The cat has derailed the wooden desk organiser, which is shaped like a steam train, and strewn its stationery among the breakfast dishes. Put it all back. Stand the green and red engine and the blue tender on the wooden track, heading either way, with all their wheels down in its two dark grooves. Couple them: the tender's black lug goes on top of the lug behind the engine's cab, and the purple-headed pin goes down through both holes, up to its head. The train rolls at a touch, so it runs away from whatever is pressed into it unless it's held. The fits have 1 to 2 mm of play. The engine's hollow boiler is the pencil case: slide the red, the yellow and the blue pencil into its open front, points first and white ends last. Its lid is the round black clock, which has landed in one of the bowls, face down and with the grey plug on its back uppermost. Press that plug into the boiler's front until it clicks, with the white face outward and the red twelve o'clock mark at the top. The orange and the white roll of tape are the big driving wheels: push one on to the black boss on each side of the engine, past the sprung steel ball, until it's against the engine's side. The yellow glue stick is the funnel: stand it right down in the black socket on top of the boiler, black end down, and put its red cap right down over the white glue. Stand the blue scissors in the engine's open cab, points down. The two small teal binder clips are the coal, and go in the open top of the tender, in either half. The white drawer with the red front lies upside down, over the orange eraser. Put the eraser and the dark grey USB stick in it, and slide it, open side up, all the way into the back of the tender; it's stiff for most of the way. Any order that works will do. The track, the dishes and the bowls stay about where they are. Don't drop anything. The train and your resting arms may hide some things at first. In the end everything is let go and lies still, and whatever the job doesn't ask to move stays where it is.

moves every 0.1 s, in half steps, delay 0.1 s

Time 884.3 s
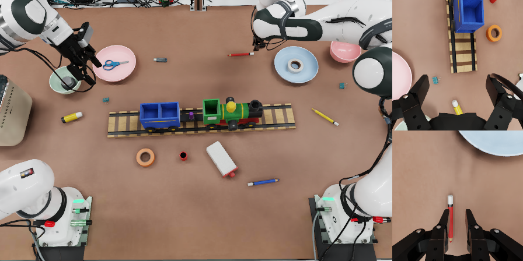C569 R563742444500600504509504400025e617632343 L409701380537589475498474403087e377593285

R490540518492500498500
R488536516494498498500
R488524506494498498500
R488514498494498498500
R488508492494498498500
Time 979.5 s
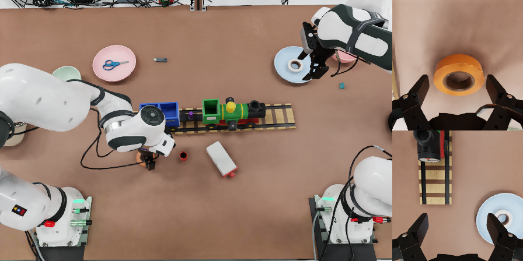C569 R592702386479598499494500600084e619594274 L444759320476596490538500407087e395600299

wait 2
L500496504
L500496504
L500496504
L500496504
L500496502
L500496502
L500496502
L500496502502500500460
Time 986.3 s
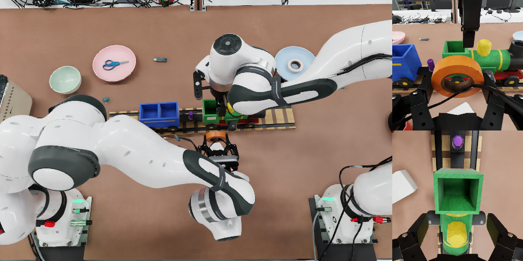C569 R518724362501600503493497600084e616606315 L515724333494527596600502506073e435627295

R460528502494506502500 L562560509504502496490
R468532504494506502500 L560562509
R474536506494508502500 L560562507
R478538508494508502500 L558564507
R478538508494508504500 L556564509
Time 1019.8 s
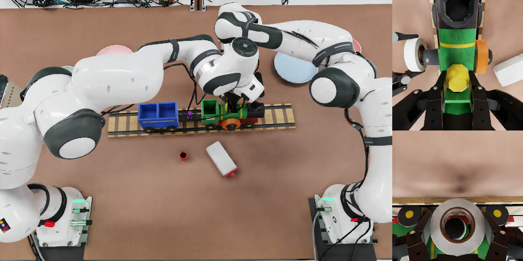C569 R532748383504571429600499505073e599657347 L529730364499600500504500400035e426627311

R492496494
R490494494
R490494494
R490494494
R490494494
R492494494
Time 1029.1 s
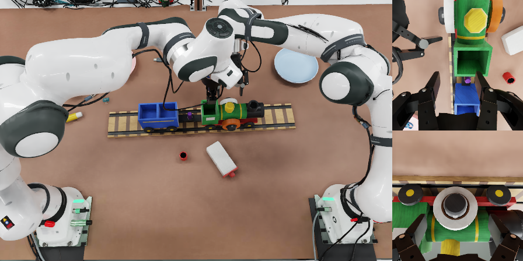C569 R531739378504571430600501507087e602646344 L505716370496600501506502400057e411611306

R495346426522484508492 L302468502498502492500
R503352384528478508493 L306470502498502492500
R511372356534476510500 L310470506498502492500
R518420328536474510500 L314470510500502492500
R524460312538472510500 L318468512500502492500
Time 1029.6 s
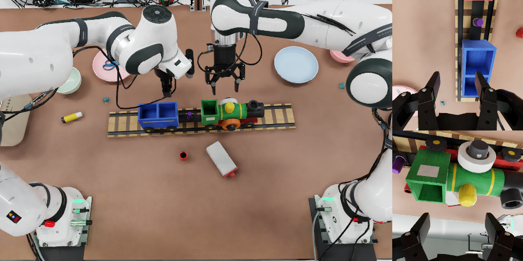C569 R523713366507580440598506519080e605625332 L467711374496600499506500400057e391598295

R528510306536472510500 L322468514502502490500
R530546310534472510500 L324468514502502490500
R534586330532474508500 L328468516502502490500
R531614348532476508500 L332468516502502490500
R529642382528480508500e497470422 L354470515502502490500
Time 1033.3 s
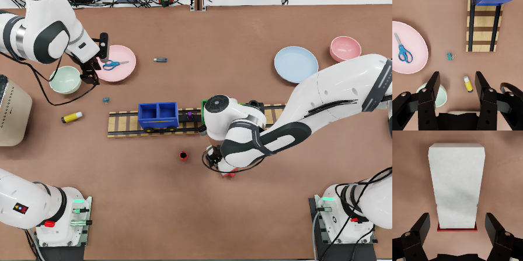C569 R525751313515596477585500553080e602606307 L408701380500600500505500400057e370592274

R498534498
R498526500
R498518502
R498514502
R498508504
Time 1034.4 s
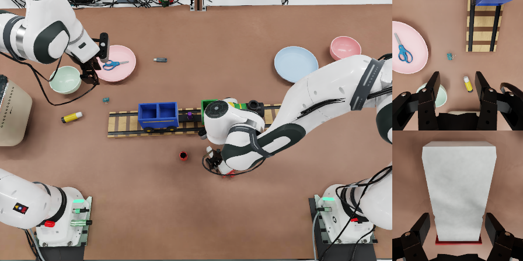C569 R525757312515596477585500553080e599609310 L408701380500600500505500400057e370592274

hold
R498500500498500500460
R500500500498500500460
R498500500498500500460
R498500500498500500460
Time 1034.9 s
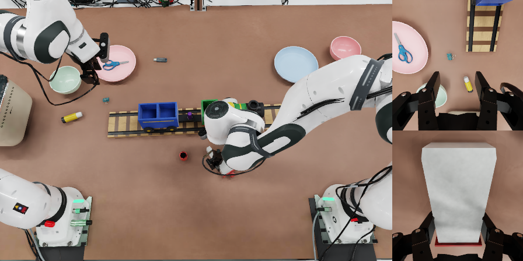C569 R525757312514596478585500553062e599609310 L408701380500600500505500400057e370592274

R498498500498500500460
R498498500498500500460
R498498500498500500460
hold
hold
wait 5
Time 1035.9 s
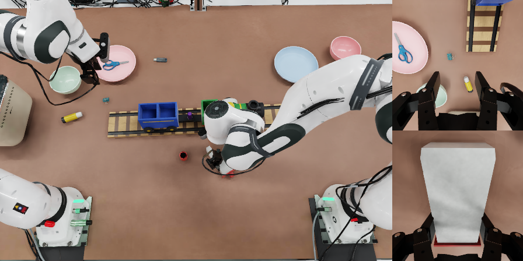C569 R525757312514596478585500553061e599609310 L408701380500600500505500400057e370592274

hold
hold
R502500496
R502500496
R502500496
R502500496
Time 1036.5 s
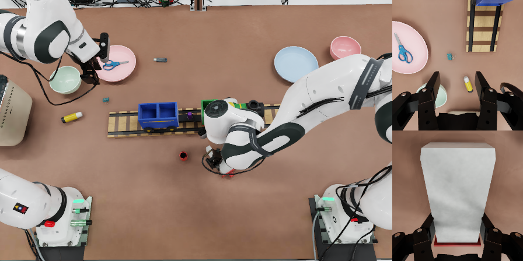C569 R525757312514596477585500553061e599610310 L408701380500600500505500400057e370592274

R502500496
R502500496
hold
hold
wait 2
R500486500 L510500502500496496523
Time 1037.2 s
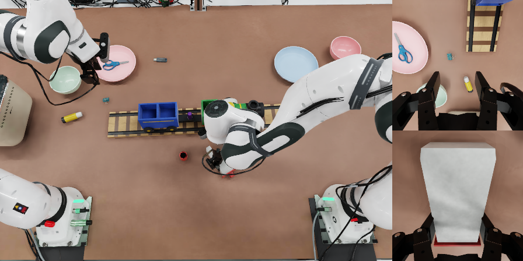C569 R525757312515596477585500553061e599610310 L408701380500600500505500400057e370592274

R500472500 L520500504498494490523
R500442502 L548504512494486476521
R500416508504500502490 L570506523490480464508
R498388522508500510490 L594512535484474452500
R498370532510500516490 L606518545483470444500
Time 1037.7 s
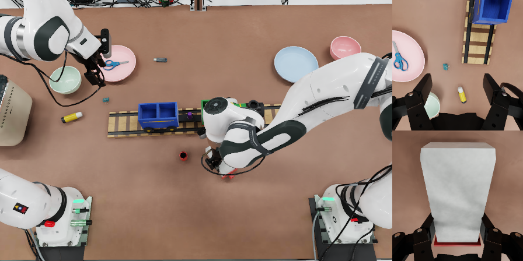C569 R524752310514595473585503553061e601608308 L416701380514599496514494401080e371592276

R493354552514502526490 L614522551479470440500
R495348566516504536490 L617524555475470440500
R493354584518506544490 L617524555471470442500
R491362596520508550490 L617522553469472442500
R483382606521508552490 L618520551465474442500
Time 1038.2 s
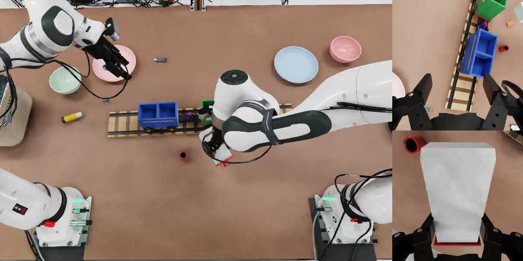C569 R517727318492596472584522550061e612598294 L439702386555583488529468410080e375594290

R477400610521510554490 L618520549463476442500
R473422610521510552490 L614520549461480444500
R473436608518510550490 L612522551459482444500
R473448602516510546490 L608522551459484444500
R475456598514510544490 L608524551459486444500
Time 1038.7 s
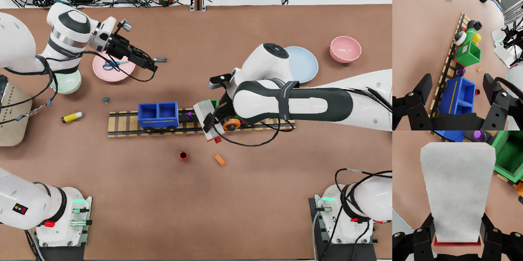C569 R510711334460589479575545549061e618595283 L461703391582554481525437426080e383600306

R473462592514510540490 L594524545462490452500
R469468590512508540490 L582524541466492458500
R467474586510508536490 L558520533476496470500
R463478586508506536490 L538514526482496478500
R463482586508508534490 L518508518490498490500
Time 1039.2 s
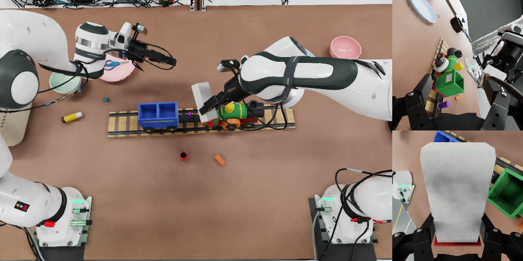C569 R505705349434574485560564548061e618595287 L480706398596518478504415448080e389613326

R463484586506508534490 L504504512496498496500
R467488582506506530490 L498502506
R469490576506506528490 L496502504
R469492570504504526490 L496504502
R471492566504504528490 L496506500
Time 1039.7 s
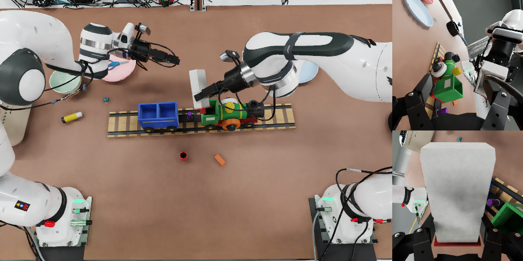C569 R499703360420559489548574548061e617598297 L482706400597514478501414449080e389617329

R471492564504504528490 L496506500
R473494564504504528490 L496506500
R475498564504504526490 L496506498
R475500564504504526490 L498506498
R475504562504504526490 L498506498
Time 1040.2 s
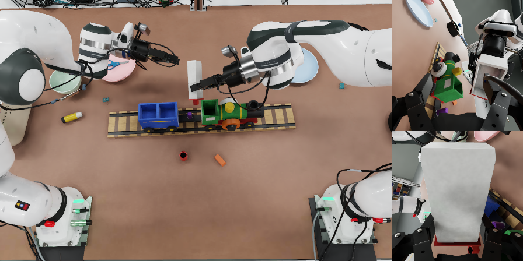C569 R494703369410544492535580548061e616602307 L482706400597514479501413450080e389617329

R475506562502504526490 L498506498
R475510560502504526490 L500504498
R475512560502504526490
R477516558504504526490
R477520556504502526490
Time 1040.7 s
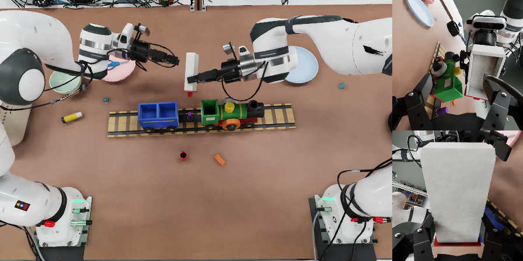C569 R490704378404527494521585548061e615608319 L482706400597514479501413450080e389617329

R477524554504502526490
R477528552502504526490
R478532550502504526490
R480536548502504526490
R482536540502502522490
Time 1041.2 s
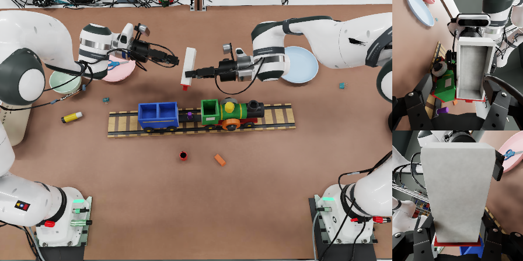C569 R487707386401510496507587549061e615617330 L482707400597514479502413450080e389617329

R486534536502502518490
R490524524502500510490
R492516514
R494508506
R496504500
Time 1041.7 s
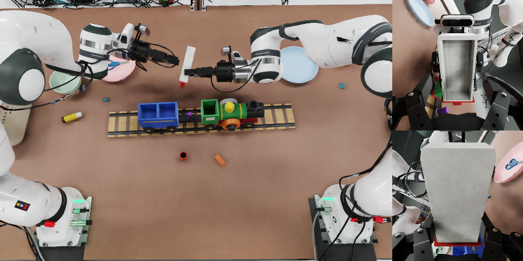C569 R485711391400499498498587549061e615626338 L482707400597514479502413450080e389617329

R498504496
R498506494
R498508492
R498508492
R500506494
R500504496
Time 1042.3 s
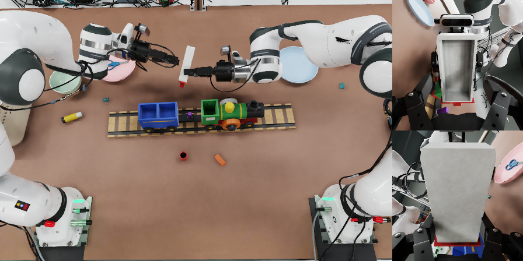C569 R484711391400499497498587550061e614627339 L482707400597514479502413450080e389617329

hold
hold
hold
hold
hold
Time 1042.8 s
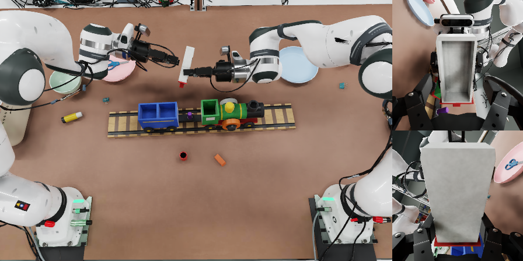C569 R484711391400499497498586550061e614627338 L482707400597514479502413450080e389617329

R502502496
R502504498
R502502498
hold
hold
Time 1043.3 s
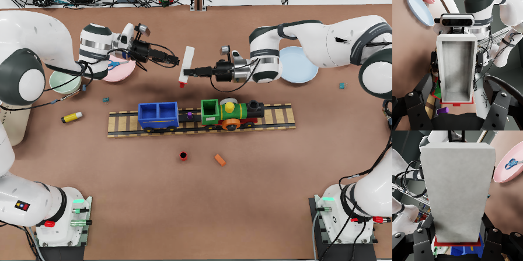C569 R484711391400500497498586551061e614626338 L482707400597514479502413450080e389617329

hold
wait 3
L506504498
L514508496500496500500
L524510494
L534512490
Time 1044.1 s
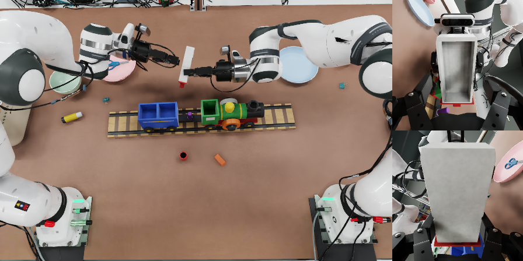C569 R484711391400500497499586550061e614626338 L483707400597515479502414450080e389616329

L538510490
L536508492
L528506496
L522506498
L516506502
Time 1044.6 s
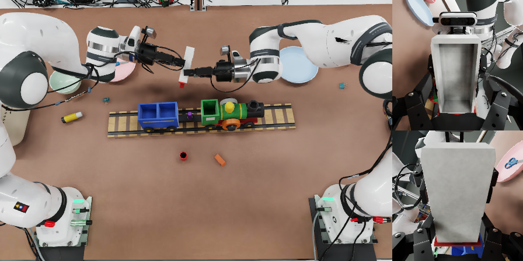C569 R484712391400500497499587550061e614626338 L488708398597515480503414450080e392616328

L514506504
L510506504
L508506504
L508506506
L508506506
L508506506
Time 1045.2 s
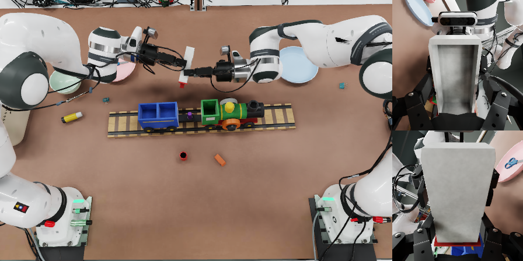C569 R484711391400500497499587550061e614626338 L490708397597515480503414450080e392616328

L506508504
L504508504
L502508504
L500506504
L500500506
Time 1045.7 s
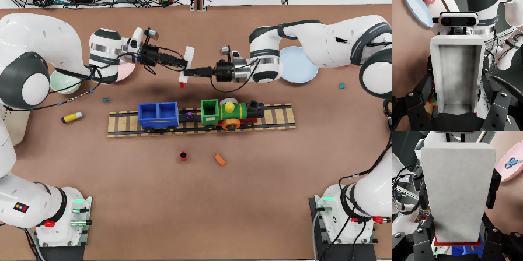C569 R484711391400500497499587550061e614626338 L491709397597515481503413450080e392617328

L500496506
L500494506
L500496504
hold
hold
